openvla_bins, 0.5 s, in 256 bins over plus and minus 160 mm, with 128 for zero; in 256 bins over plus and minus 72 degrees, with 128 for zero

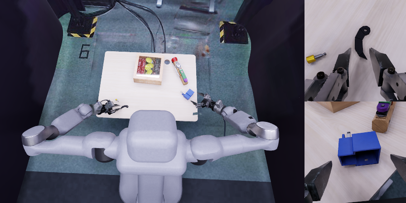R 331 -34 1399, -65 -39 65, 66 -72 23, 87. L -256 45 1391, 64 -7 77, 43 86 -28, 27. Camera 1374, 0 -30 -95

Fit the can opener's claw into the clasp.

117 123 138 128 128 128 253 142 125 144 128 128 128 80
